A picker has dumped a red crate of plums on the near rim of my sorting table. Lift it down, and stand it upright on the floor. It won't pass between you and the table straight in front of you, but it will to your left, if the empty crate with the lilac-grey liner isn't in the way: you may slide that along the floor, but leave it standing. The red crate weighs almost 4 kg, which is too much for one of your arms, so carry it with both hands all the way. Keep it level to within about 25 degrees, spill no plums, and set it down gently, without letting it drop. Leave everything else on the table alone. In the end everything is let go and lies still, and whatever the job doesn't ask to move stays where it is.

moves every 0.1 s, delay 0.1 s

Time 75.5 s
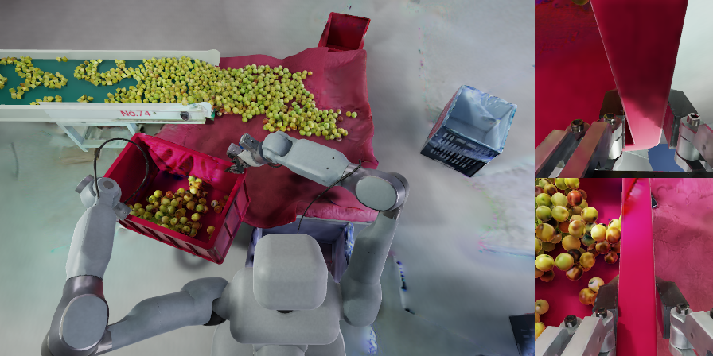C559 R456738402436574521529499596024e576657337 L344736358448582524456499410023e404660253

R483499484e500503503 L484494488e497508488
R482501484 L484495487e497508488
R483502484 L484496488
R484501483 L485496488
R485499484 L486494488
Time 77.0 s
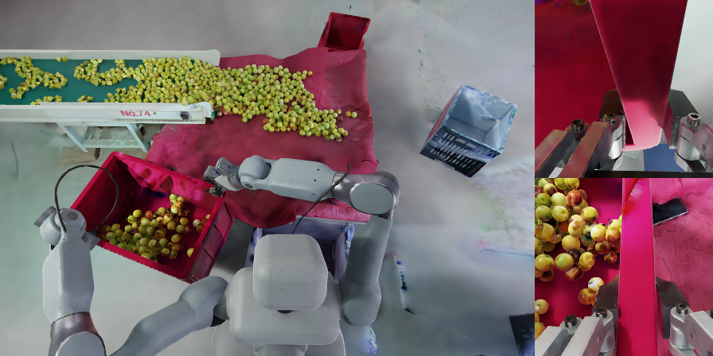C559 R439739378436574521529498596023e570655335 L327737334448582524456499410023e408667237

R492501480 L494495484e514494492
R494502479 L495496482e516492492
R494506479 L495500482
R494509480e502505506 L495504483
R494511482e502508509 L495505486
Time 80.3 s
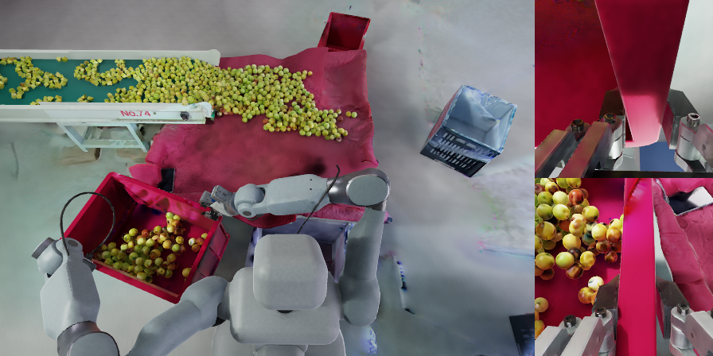C559 R435754363435573520528499596024e570665345 L323749320446580525457499410022e418659236

R501511500 L503515499
R500511501 L502515500
R500512500e501512510 L502514499e498497507
R500513500e501514511 L502514500e499496508
R500512499 L503514499
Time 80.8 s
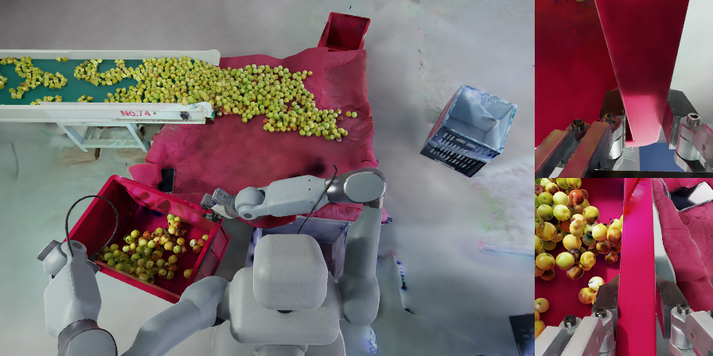C559 R435758363435573521529499596024e569669349 L323754320446580525457499410022e416659237

R501512499 L503514498
R500513500 L502515499
R500511500e501512509 L502513500
R500511500e502515510 L503513499
R501511500 L503513499
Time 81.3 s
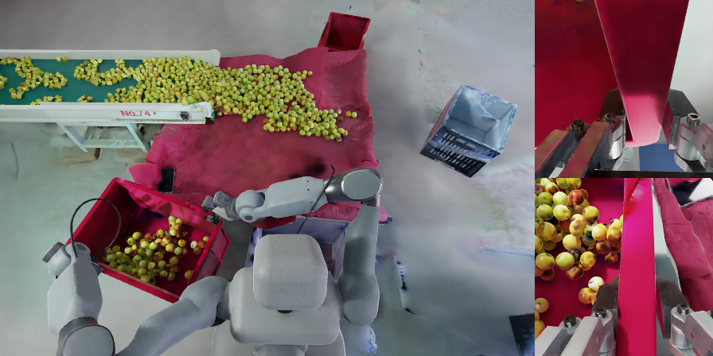C559 R435763363435573520529499596024e569674352 L322759320446580525457499410022e415659239

R501511499 L503514500
R501512500 L503514500
R500513500e501514508 L502514499
R500513499e501516509 L502514499
R501513498 L503515499e495501504
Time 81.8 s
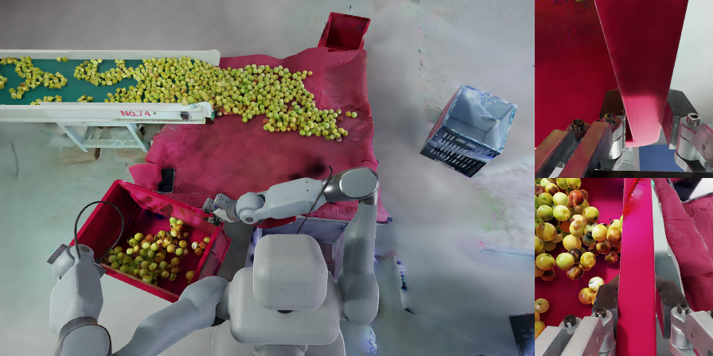C559 R435768363435573520529499596024e569679355 L322764320446580525457499410022e413661239

R502512499 L503515500e495501504
R501512499 L503514499
R501513498e501515508 L503514499
R500514498e501518509 L502515498
R501511498 L503513499
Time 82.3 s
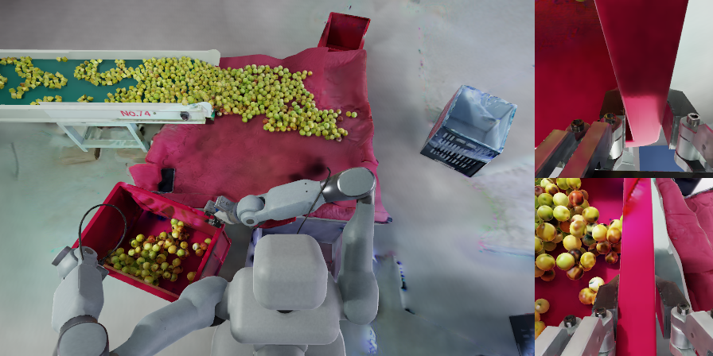C559 R435773363434573521529499596024e569684358 L322769320446580525457499410022e411661240

R501510498 L503512499
R501511499 L503513499
R501514498 L503515499
R501514497e500516507 L502515498
R500514497e501519507 L502514499
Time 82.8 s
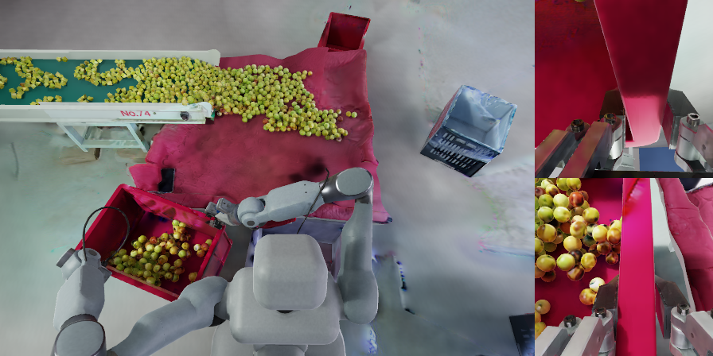C559 R435777363435573521529499596024e569689360 L323774320446580525457499410022e408663241

R501513498 L503513499
R501512498 L503513499
R501513498 L503514499
R501514498e500514505 L502514499
R500514498e501517505 L502514499
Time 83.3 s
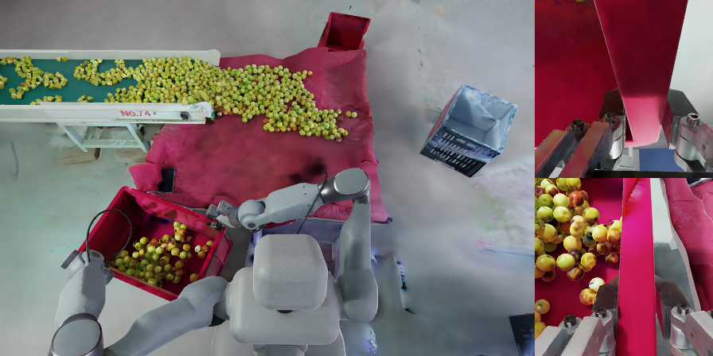C559 R435782363434573521529499596024e569695362 L323779320446581525457499410022e406664242

R501513497 L503514499
R501510498 L503511499
R501510498 L503511499
R500512498 L502513499
R500514498e500516504 L502514499e494502507
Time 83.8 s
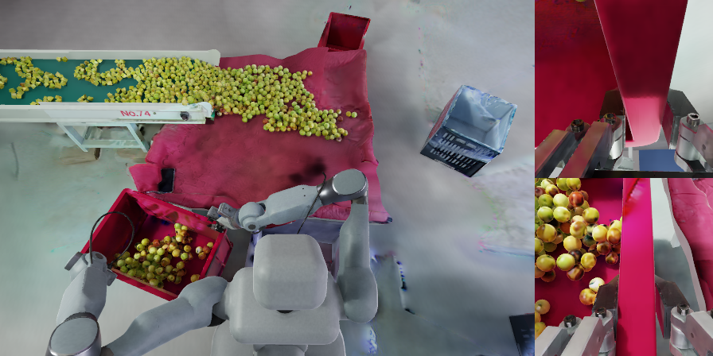C559 R435786363434573521529499596024e569700364 L323783320446581525457499410022e404666243

R501514497e501518504 L502514499e494501507
R501513497 L503513499
R501512497 L503514498
R500513497 L502514499
R500514497e500515503 L502514498
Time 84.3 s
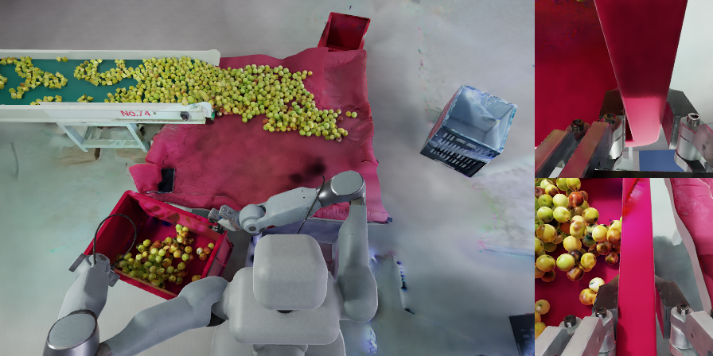C559 R435791364435573521529499596024e570706365 L323788320446581525457500410022e401667245

R500514496e501517503 L502514498
R501513496 L502514498
R501512496 L502514498
R500510496 L502511498
R500510496 L502511498
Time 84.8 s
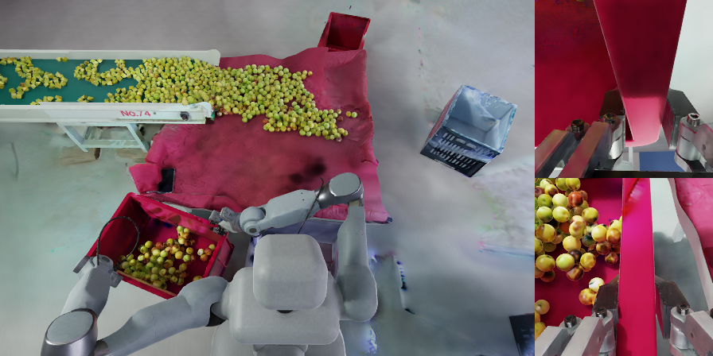C559 R435796364435573521529499596024e570712366 L323793320447581525457500410023e398669246

R500512496e500514502 L501512498
R500513496e500517502 L501514498
R500513495 L502514497
R500512495 L502513498
R500512495 L501513499
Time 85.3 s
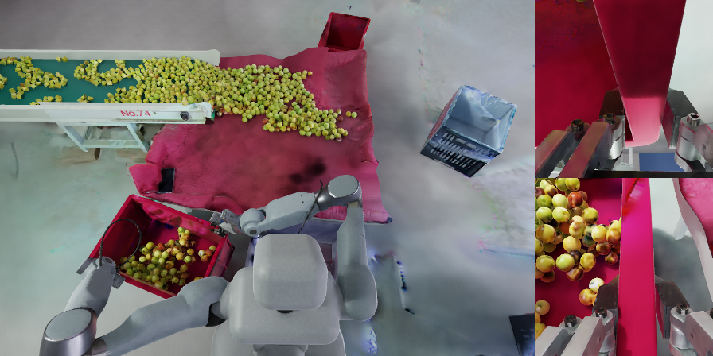C559 R435801364435573521529499596024e570717367 L323798320447581525457500410023e396671248

R500513495 L501513498
R500513494e500515501 L501513497
R500513494e500517500 L501513497e494502509
R500513494 L501514497e494502509
R500512495 L501514497
